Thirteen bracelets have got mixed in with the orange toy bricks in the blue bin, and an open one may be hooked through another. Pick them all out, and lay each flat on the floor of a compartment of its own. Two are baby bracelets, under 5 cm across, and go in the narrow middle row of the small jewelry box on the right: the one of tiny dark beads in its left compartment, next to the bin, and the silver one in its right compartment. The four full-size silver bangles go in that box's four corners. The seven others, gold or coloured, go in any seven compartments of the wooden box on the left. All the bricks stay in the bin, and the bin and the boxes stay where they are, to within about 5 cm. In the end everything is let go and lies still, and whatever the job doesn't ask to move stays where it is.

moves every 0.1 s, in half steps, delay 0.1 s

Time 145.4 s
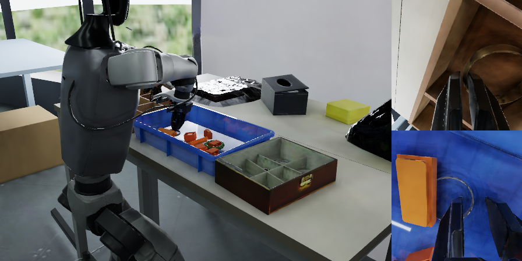C522 R483612527485599506544501590015e490551480 L465607593513593535465538414005e436551537

R498506496498498500491 L504502498
R500506496 L504502498
R498506496 L506502495
R498506496 L504502498
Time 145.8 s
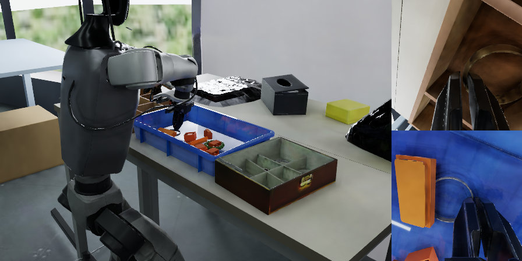C522 R483612527485599506543501590002e490551480 L465607593514592536466538414005e436552537

R500506496 L504502496500500498514
R500506496 L504500498500500498507
R498506496 L506502495
R500506496 L504502498
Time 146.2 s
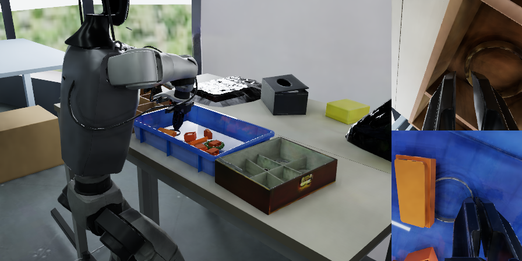C522 R483612527485599506543501590002e490551480 L465607593514592536466539414013e436551537

R498506496 L504502498
R497506494 L504502498
R497506494 L506502497
R498504496502498498498 L506502495
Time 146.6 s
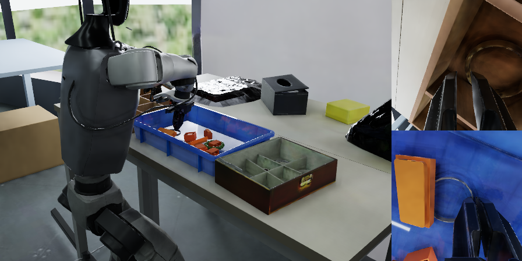C522 R483612527485599506543501590002e491551480 L465607593514592536466539414012e436551537

R500500498506500495498 L504502496
R502494504515500492498 L504496496
R503488510521500490498 L502492496
R502476516521498490498 L502474496
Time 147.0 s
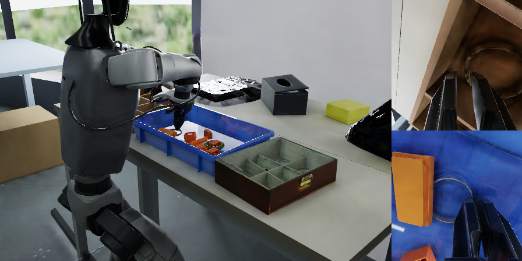C522 R484612528489599513543493590002e493550479 L465607593514592536465538414012e435551537

R496466519517498492498 L507456493
R498450516502498500498 L507440493
R501440510491500507498 L505436491
R500434504481502512498 L505448491
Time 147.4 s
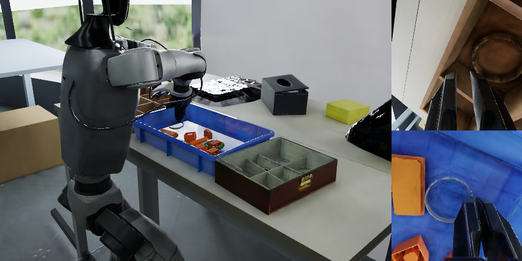C522 R485604531494598520542485590002e495546479 L465598593515592536466539414012e432546539

R496436498475502515498 L503460494
R494450497479500514498 L504480496
R500464496485502512498 L504490498
R504482496491502507498
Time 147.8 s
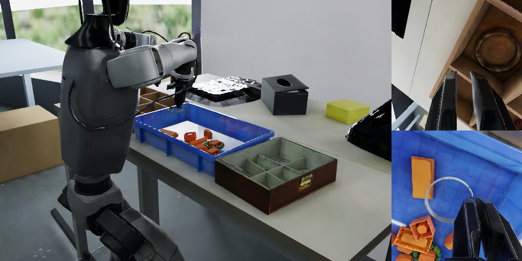C522 R485593531486599507543499590002e489541482 L465592592515592535466538414012e430542539

R500494498 L504498500
L504498500
L504496500
L504498498
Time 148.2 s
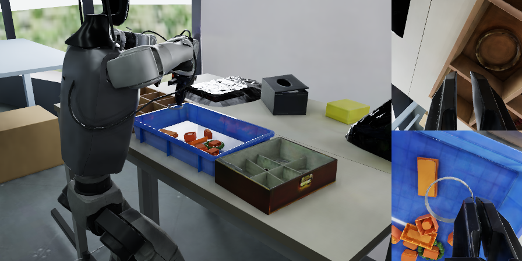C522 R485592531484599506543502590002e487541483 L465592592514592535466538414012e430542539

L504498498
L504498500
L502496500
L502496500
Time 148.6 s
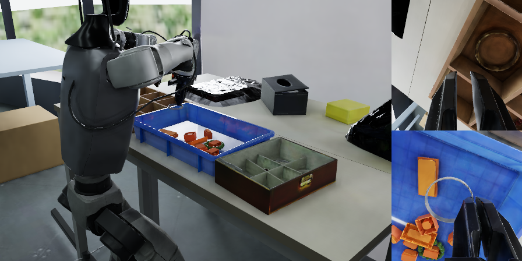C522 R485592531485599505543502590002e487541483 L465592592514593535466538414012e430542539

L504498500
L504498500
L504496500
L504498500
L504498500
L504498500
L504498500
L506498499
L506498497
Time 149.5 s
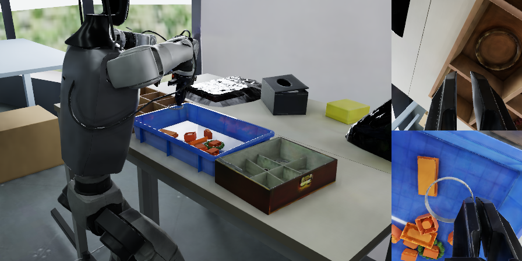C522 R485592531485599505543502590002e487541483 L464592592514592535467538414012e430542539

L506498497
L504498498
L504496500
L504496500
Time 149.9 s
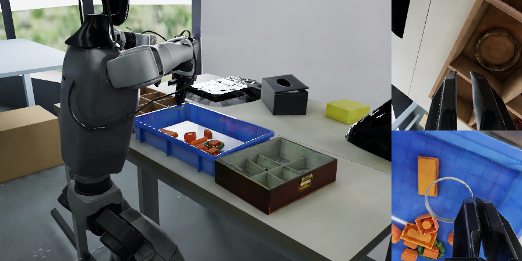C522 R485592531485599505543502590002e488540483 L465592592514593535466538414012e430542539

L504498500
L504498500
L504496500
R509500491502504498498 L509496489500502500534
R516500480502508498498 L516496476498504500534
R528500457502518500498 L531496448494508501521
R534500442502526500498 L543496429490512499500
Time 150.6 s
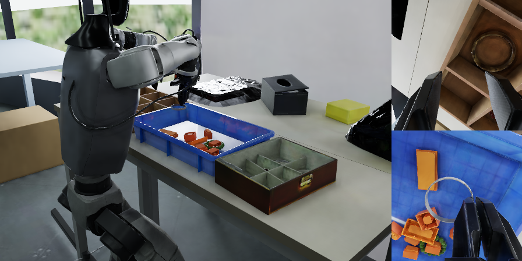C522 R488592529486599507547500589002e493539479 L466592590514593534465537414043e429541539

R553502416502540500498 L556496398484516500500
R558504399502544500498 L567500374478518498500
R570500386504550498498 L571500358476518499500
R570498384506550497498 L575502351476520501500
